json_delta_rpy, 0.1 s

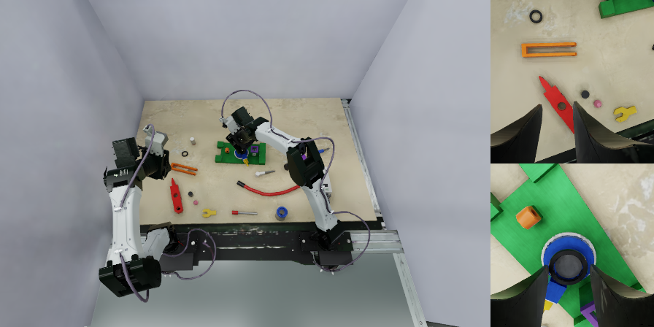R 422 29 50, 30 38 -87, 76 -64 -2, 43. L 238 303 216, 67 -25 -70, -34 -94 1, 33. Camera -163 8 966, 48 0 -88, -1 -100 -1

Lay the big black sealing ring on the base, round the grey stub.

{"right": {"position": {"x": -0.2, "y": 0.2, "z": -1.4}, "grip": 0.42}, "left": {"grip": 0.38}}
